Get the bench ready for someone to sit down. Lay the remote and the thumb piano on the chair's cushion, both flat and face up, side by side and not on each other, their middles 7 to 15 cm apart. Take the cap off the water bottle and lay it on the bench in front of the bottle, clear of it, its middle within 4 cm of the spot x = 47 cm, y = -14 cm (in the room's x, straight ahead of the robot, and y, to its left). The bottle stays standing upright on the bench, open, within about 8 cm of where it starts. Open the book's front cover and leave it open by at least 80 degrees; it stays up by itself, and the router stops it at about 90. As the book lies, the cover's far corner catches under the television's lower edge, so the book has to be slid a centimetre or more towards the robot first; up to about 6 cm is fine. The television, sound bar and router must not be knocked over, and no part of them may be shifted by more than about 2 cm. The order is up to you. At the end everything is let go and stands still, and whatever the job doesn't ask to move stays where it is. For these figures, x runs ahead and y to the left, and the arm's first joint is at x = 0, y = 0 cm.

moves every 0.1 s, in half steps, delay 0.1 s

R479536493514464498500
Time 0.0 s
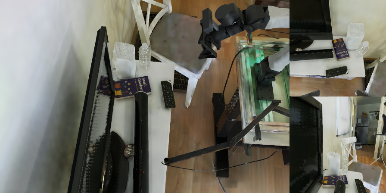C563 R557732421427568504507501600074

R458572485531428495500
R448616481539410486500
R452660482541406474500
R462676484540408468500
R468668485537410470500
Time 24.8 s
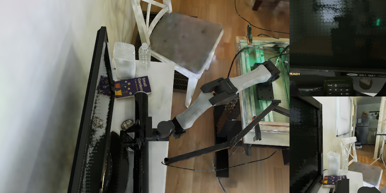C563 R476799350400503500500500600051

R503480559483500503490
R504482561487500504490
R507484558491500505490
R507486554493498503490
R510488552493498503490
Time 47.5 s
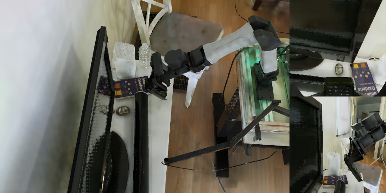C563 R506764398417555492490499599051

R492496497
R496502497
R498506498
R502508500
R502510500
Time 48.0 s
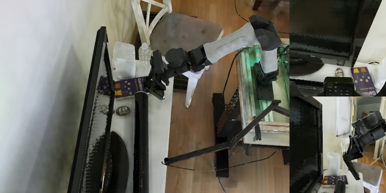C563 R505762397415551491490500600051

R502510500
R502506500
R500506500
R500506500
R500506500
R500506500
R500506500
R500506500
R500506500
R500506500
R545510546501510484490
R588514593501522470490
R619506631500532465490
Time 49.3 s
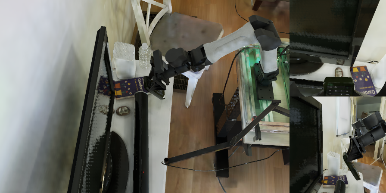C563 R507764400416554493492500600051

R628484645499536467490
R617472641498536473490
R608478633498534475490
R601508636494536473490
R601536640493538470490
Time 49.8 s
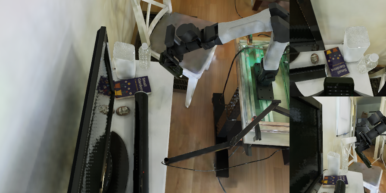C563 R525760431425565513517501598051

R598564635487536466490
R593578629485532465490
R584588621481530465490
R580602618480528462490
R572598619479528464490
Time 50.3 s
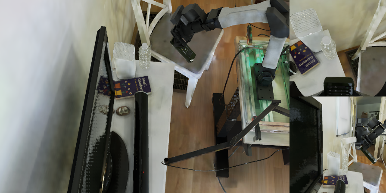C563 R544774466445578529548502588051

R559578625482526471490
R547574621486524475490
R544582615485522477490
R544606592483518477490
R544624576482516475490
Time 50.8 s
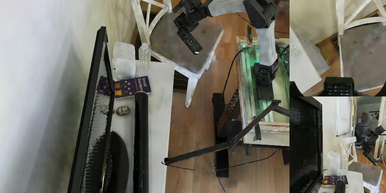C563 R553789491461587532566501575051

R539636559482512477490
R532638552483510479490
R529638547485508481490
R525638547484508483490
R525636547486508484490
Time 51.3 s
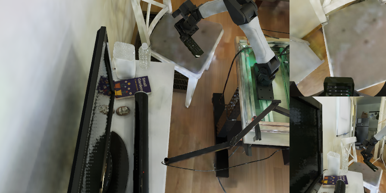C563 R561818505476594526574501567051

R527636543484508483490
R526620537486508486490
R523608530488506486490
R520584511488504488490
R516566499490500488490
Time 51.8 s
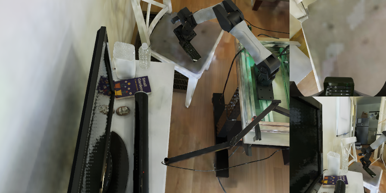C563 R563846517481595523579501561051

R517552484490498488490
R515548482492498489490
R515548482491498490490
R515550484491498490490
R512552486491498490490
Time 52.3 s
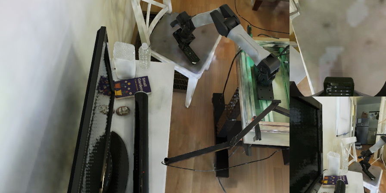C563 R563854517482596522579501561051

R512552488493498491490
R512552488493498491490
R515554484493498491490
R515544480491498490490
R520532477491498490490
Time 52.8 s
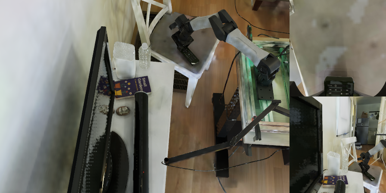C563 R562860519482596522579501561051

R520524475491498490490
R520522475491498490490
R520522475491498490519
R520524475491498490519
R520522475491498490518
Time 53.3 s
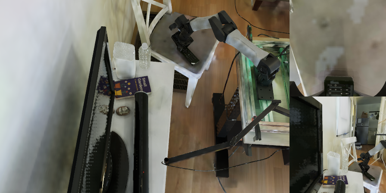C563 R562861519482596522579501561059

R518516479493498491500
R508504489497498493500
R500496502
R495492507
R495494507
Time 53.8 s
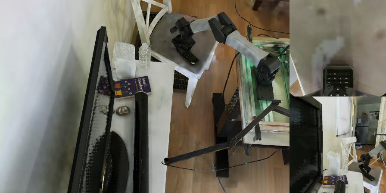C563 R565864515486597518579500561068

R497498504
R497498504
R497498504
R495498503
R497498504
R497498504
R497498504
R496498501
R498498502
R497498504
R497498504
R497498504
R498498502
R498498502
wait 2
R490456515505502505500
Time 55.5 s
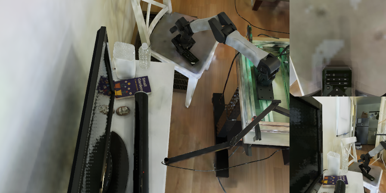C563 R565864516486597519579500561068

R480414523511502510500
R479362505514502512500
R467316503521504518500
R461292490527502523500
R455292478529502523500
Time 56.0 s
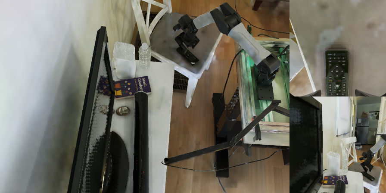C563 R569845510486597520579499561068

R458308459529504523494
R466324446525508520494
R468338436523512518495
R467342432523514518500
R456348424524514516494
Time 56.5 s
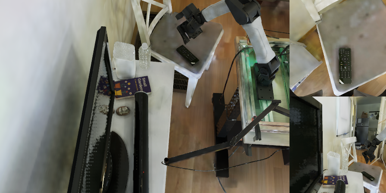C563 R564814499477592533580498561060

R449356415524514516500
R442370406522516514500
R446384394518516511500
R453396389515518508495
R461402388513520504495
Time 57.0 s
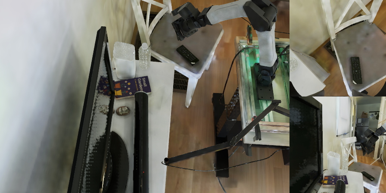C563 R547783480466579550581498559054

R454408395513520504494
R438406407517522509500
R416422434516524511500
R406448454517528509500
R408498479512530500500
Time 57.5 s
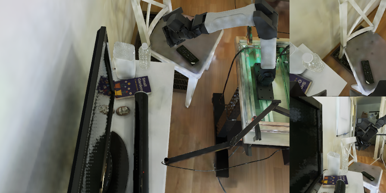C563 R530767462462570560584499554046

R420546491508532489500
R432560495506528487500
R434550495506524491500
R444528493505518497500
R453514490504514501500
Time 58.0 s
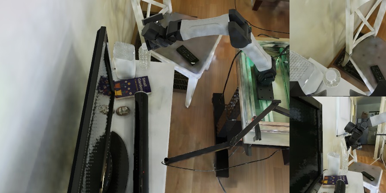C563 R508771461469565569591499542046

R481510491501510496500
R501514492499506492500
R515520492498504489500
R518522491498504489500
R516522490498502489500
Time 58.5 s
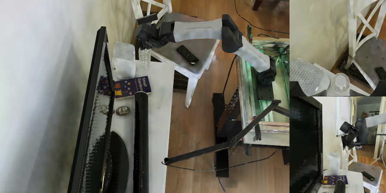C563 R502770461469563572592501538046

R513522492499502492500
R510518491499502492500
R505514493
R503508494
hold
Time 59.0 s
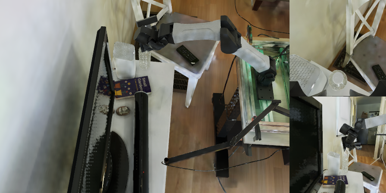C563 R504773460473564572593497537046

R498494502
R498494502
R498494502
R498494502
R498494502
R498494502
R498494502
R498494502
R498494502
R498494502
R498494502
R498496502
R498496502
R498496502
R498496502
R491512517500502502500
R485528532500504502500
R479544541500506502500
R481568552498508500500
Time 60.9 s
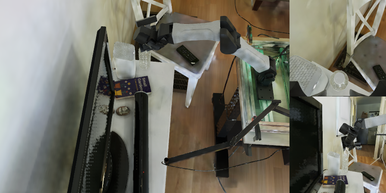C563 R502772460472563572593499537046

R491578553499510496500
R494574550499508496500
R492556537498506498500
R492540527
R493528517
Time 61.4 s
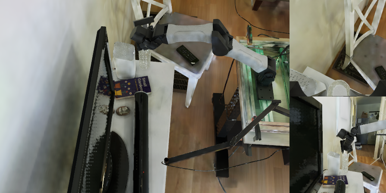C563 R499781469476563573595499532046

R500526512
R502528511
R505530509
R507532509
R509534510499502494500
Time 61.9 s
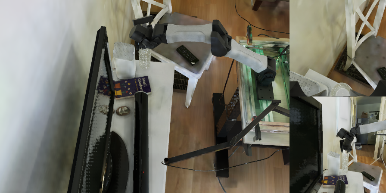C563 R498781469475563574595501532046

R507530507
R505520505
R502504502500500500479
R498494500500500502479
R498492500500500502489
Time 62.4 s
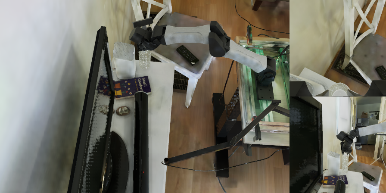C563 R499786470478564574595498531032

R498492498
R498492498
R498492498
R498492498
R498492498
R498492498
R498494498
R498494500
R498494498
R498494500
R498494500
R498494498
R498494500
R498494500
R498494500
hold
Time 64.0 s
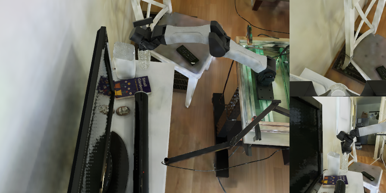C563 R499785470477564574595499531027

hold
R504502499
R504502499
R504502499
R504502499
R504502499
R504502499
R504502499
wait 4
R502508500
R502510500
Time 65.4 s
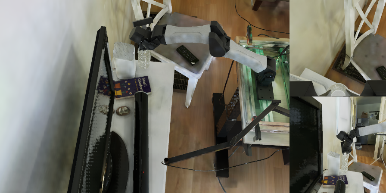C563 R499785470477564573595499531027

R500512500
R498516500
R496516501
R494516501
R496516501
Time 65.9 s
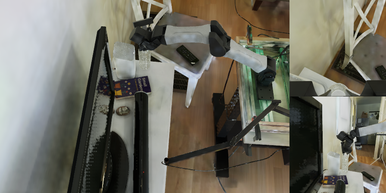C563 R500786470478564573595498531027

R496514501
R478506498501474506500
R458496495503450509500
R461496494501436508500
R460498496501432506500
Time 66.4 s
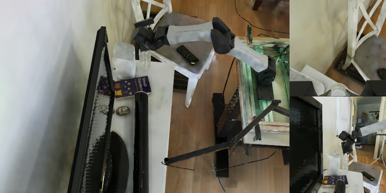C563 R500786469470564571591498540027

R466500497501432506500
R469502493501432504500
R473504490501432504500
R476504488500432502500
R480506487500434502500
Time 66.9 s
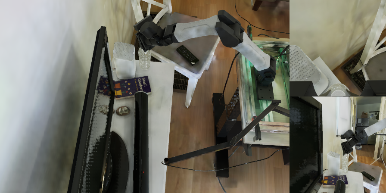C563 R498786469447564555571499570027

R484508485500434502500
R489510482500434500500
R491510482500432500500
R495512483500432500500
R499514482500434498500
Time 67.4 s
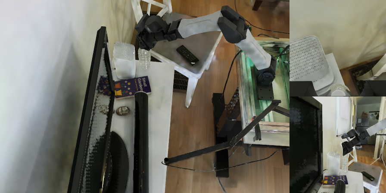C563 R497786468431565532542500591027

R503516480498434498500
R506518479498434498500
R509518479499434496500
R511520484499434496500
R511520484497436493500
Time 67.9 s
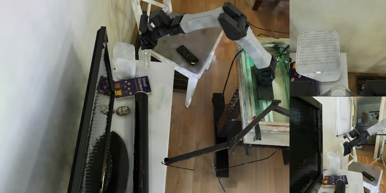C563 R498786466424565504507502600027

R507522483497436493500
R507532485497438493500
R512542486495440491500
R514546490495446491500
R509542497497452493500
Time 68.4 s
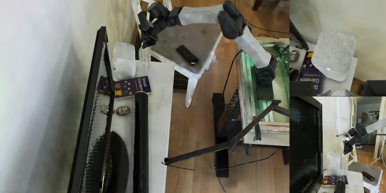C563 R497782465426564478472501596027

R504536501496464497500
R499530504498472500500
R504532501498482498500
R504534501499488496500
R506524499497492495500
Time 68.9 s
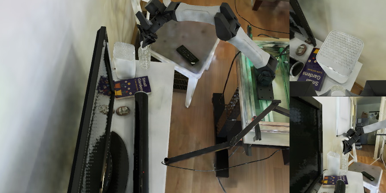C563 R496782466430563465456501590027

R502510502499494496500
R501512504
R499518506
R503530505
R503532505
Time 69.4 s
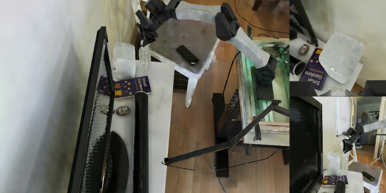C563 R497780465431563464454501589027

R501514504497498495500
R503500505
R501488504
R501482504498498498500
R501494506
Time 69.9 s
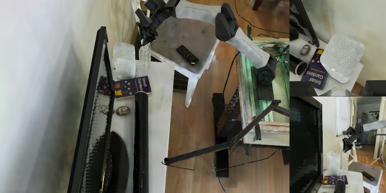C563 R496776465432563463454502589027

R503512505
R508530503497500493500
R508532503497500493500
R503530505
R503530505
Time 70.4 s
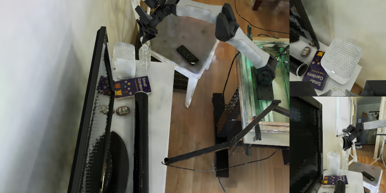C563 R496773465432563463453501588027

R503526505
R502514502
R500500502
R496490501
R496490501
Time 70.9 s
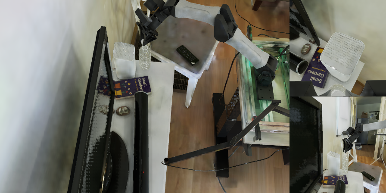C563 R497778466434565462453504588027

R496490501
R496490501
R496490501
R496490501
R496490501
R496490501
R496492501
R496492501
R498494502
R498496500
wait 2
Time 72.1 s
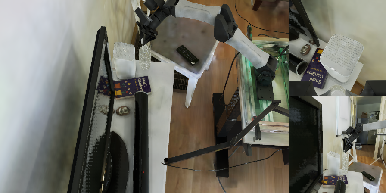C563 R497777466433564463453503588027

R520486511505504509500
R539474525509508518500
R577478527508524513500
R583466536510542514500
R565478527511560518500
R544498517513572518500
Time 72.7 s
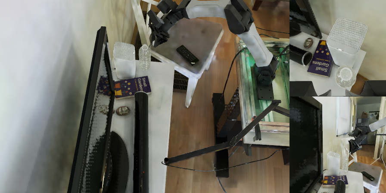C563 R513780466431565469463505593027

R527522506511580520500
R522536500509582520500
R517554483507572517500
R516562474506564515500
R503576484506550513500
